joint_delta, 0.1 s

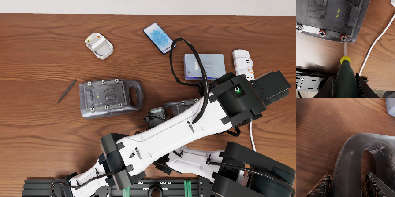R joints 66 101 37 -5 50 36, 244 -35 38, 79 -12 -61, 14 -92 36, 34. L joints -66 130 145 -89 2 -87, 196 -183 237, 8 -26 -96, 36 -89 27, 20. Camera 64 34 792, 33 -1 -94, 0 -100 1

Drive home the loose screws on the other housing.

R500500500500500500467 L502503483515506249480
